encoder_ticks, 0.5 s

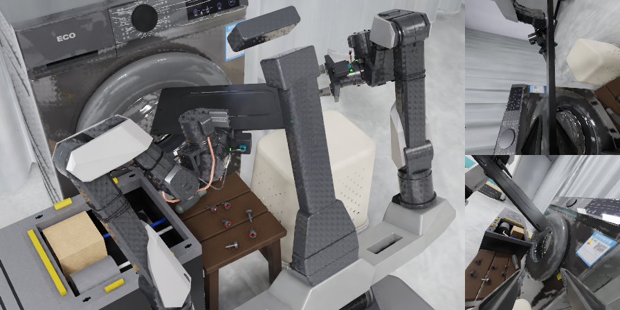R joints -19 82 -19 -55 74 -61, 313 -259 613, 52 81 -28, 78 -32 54, 42. L joints -87 75 -17 -66 46 106, 207 65 712, 73 -65 -23, -22 9 -97, 5. Camera -581 575 1467, 61 -42 -67, -56 -83 0
1830,2981,1832,1423,2890,1351,42,1056,2903,1860,1302,2569,3252,5

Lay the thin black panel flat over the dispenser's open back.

1982,2932,1850,1304,2894,1241,42,997,2841,1873,1266,2682,3266,0
